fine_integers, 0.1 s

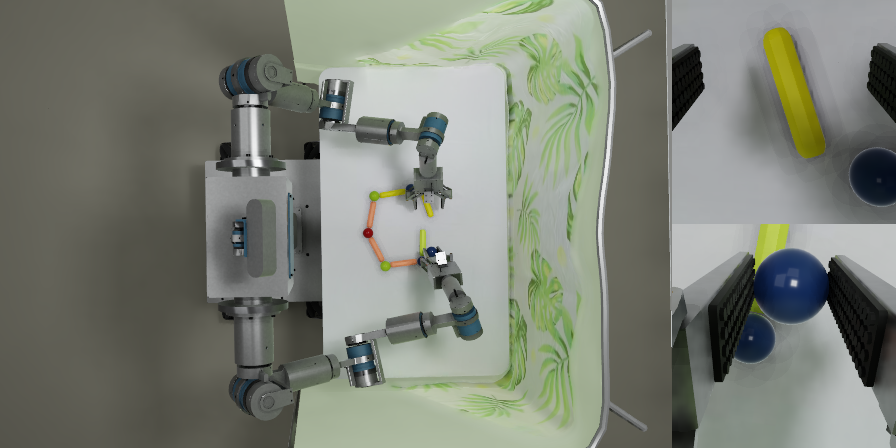R 504 -64 82, -4 34 -94, 99 14 1, 33. L 500 78 68, 16 -40 -90, -99 -2 -17, 74. Camera 163 26 1991, 2 0 -100, 100 -2 2
50439,-6425,8154,-18821,-21624,-3403,3312,50003,7771,6788,20372,-20786,6093,7355

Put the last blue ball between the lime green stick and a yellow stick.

50553,-6635,8147,-18815,-21588,-3408,2251,50245,7558,6888,21292,-19292,5983,7528
